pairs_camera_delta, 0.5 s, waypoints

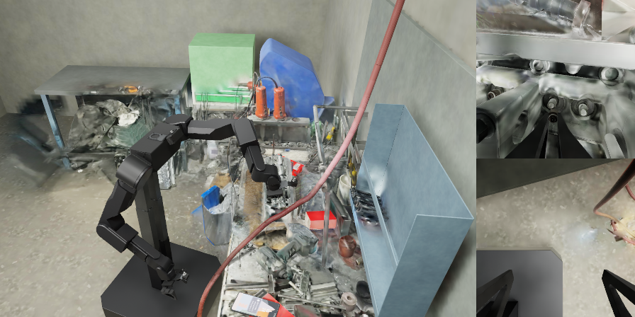R -287 651 1777, 41 83 37, -36 53 -77, 99. L 177 184 1667, 19 69 70, 3 71 -70, 9. Base. Camera 1214, 0 -83 -56

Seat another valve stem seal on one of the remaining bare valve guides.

R: rotation rx=+0.0 ry=+0.0 rz=-0.1 | L: position x=+2 y=-2 z=+2 rotation rx=+0.1 ry=-0.2 rz=-0.5 grip=-3
